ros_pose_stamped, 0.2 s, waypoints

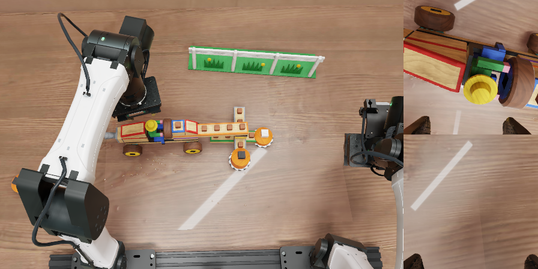R 238 -322 167, 34 -10 -93, -8 -99 8, 58. L 323 166 194, -1 -3 -100, 23 -97 3, 44. Camera 20 38 903, 33 -1 -94, -2 -100 0
right_pose: {position: {x: 0.2375, y: -0.3219, z: 0.1672}, orientation: {x: 0.983, y: -0.031, z: 0.175, w: 0.046}}
right_gripper: {position: 0.0582}
left_pose: {position: {x: 0.3226, y: 0.1665, z: 0.1940}, orientation: {x: 0.993, y: 0.116, z: -0.005, w: 0.014}}
left_gripper: {position: 0.0440}

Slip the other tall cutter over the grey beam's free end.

right_pose: {position: {x: 0.2374, y: -0.3221, z: 0.1675}, orientation: {x: 0.983, y: -0.032, z: 0.175, w: 0.046}}
right_gripper: {position: 0.0576}
left_pose: {position: {x: 0.3209, y: 0.1815, z: 0.1939}, orientation: {x: 0.988, y: 0.154, z: -0.007, w: 0.003}}
left_gripper: {position: 0.0441}
